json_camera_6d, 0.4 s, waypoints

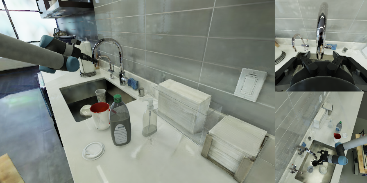R -303 -214 919, 66 18 73, 67 32 -67, 85. Camera 461, -2 -89 -45
{"arm": {"position": [-0.303, -0.214, 0.919], "rotation": [0.353, -0.931, -0.089, 0.666, 0.317, -0.675], "gripper": 0.085}}

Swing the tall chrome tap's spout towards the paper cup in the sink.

{"arm": {"position": [-0.314, -0.220, 0.932], "rotation": [0.369, -0.924, -0.105, 0.631, 0.332, -0.701], "gripper": 0.045}}
